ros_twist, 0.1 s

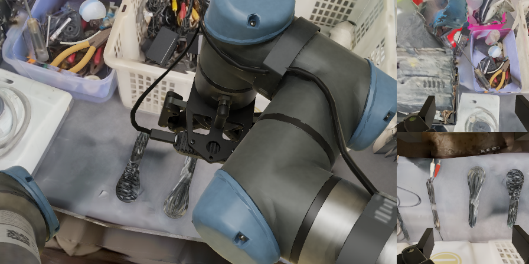R 280 -24 201, 0 -1 -100, -2 100 -1, 87. L 376 395 435, 49 0 -87, 1 -100 1, 88. Camera -1 1 797, 44 -1 -90, 21 -97 12

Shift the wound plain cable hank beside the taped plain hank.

finished: true
